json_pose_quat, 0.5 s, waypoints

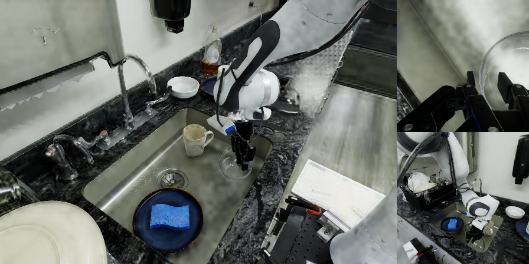R 387 -91 91, -32 22 -92, 76 -52 -39, 34. Camera 204 447 693, 43 -62 -65, -79 -61 5
{"arm": {"position": [0.387, -0.091, 0.091], "rotation": [0.175, -0.868, -0.455, 0.090], "gripper": 0.034}}

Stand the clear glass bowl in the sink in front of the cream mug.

{"arm": {"position": [0.389, -0.094, 0.101], "rotation": [0.174, -0.868, -0.455, 0.095]}}
